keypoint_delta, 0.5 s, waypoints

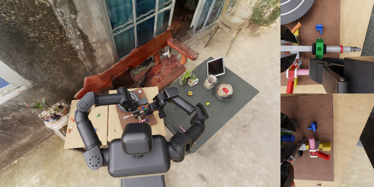R 38 1166 444, -44 88 -15, -83 -47 -29, 21. L -35 1163 453, 25 96 9, 33 0 -94, 21. Camera 1300, -2 87 49, 100 2 0

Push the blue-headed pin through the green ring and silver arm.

R501500501502502500495498497 L500494501502501495498501504
